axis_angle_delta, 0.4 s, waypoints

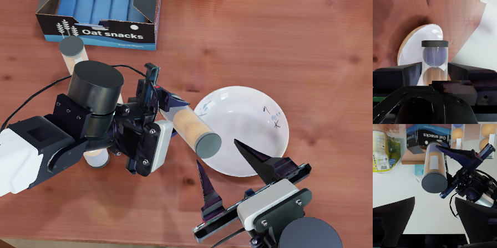R 221 -37 192, 84 53 -14, -54 84 -1, 59. L 315 24 130, 44 -71 -56, 62 -21 76, 41. Camera -3 6 741, 44 1 -90, 4 -100 1

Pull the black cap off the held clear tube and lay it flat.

right position: 2.1 1.2 -1.0; rotation: 0.67 -0.74 -0.01 0.5; gripper: 5.8
left position: 0.0 -0.1 0.1; rotation: -0.55 -0.83 -0.02 0.2; gripper: 0.0
